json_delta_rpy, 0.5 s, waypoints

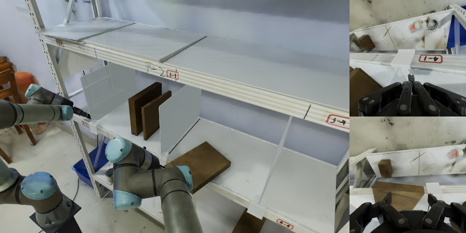R 299 -77 75, 56 -13 -82, 13 99 -6, 88. L 422 539 31, 58 -41 -70, 26 91 -32, 0. Camera -161 -411 778, 68 43 -60, 53 -85 0

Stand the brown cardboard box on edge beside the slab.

{"right": {"position": {"x": 2.8, "y": -9.6, "z": -49.3}, "rotation": {"roll": -30.4, "pitch": 11.9, "yaw": -14.0}}, "left": {"position": {"x": -0.2, "y": 0.1, "z": -0.2}}}
